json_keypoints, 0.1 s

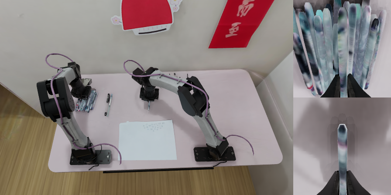R 313 6 37, -1 -1 -100, -13 -99 1, 8. L 337 382 44, -3 -2 -100, -14 -99 2, 8. Camera -160 25 934, 48 0 -88, -2 -100 -1
{"right": {"points": [313.8, 7.0, 157.4, 314.6, 19.4, 37.2, 311.0, -8.3, 37.6]}, "left": {"points": [340.3, 383.9, 163.6, 334.9, 368.2, 44.0, 338.7, 395.6, 43.4]}}

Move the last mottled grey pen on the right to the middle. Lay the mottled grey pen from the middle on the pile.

{"right": {"points": [312.7, 15.2, 139.7, 312.2, 24.9, 19.5, 308.9, 0.7, 20.0]}, "left": {"points": [339.8, 388.4, 157.1, 336.0, 376.0, 37.2, 339.4, 399.4, 37.0]}}
